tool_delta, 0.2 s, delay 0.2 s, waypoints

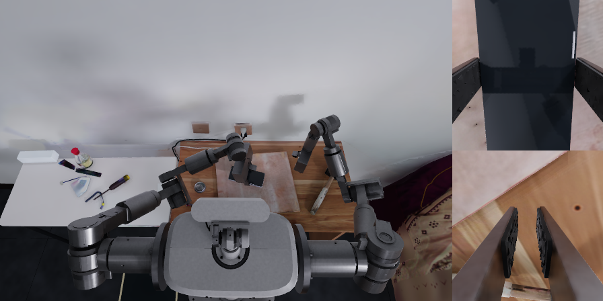R 342 1175 605, 1 100 0, 45 -1 89, 15. L 90 1186 558, 25 97 -7, -27 0 -96, 77. Camera 1251, -2 86 51, 100 2 0

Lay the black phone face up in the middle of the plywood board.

R502499500500500500498 L515502537500499498459
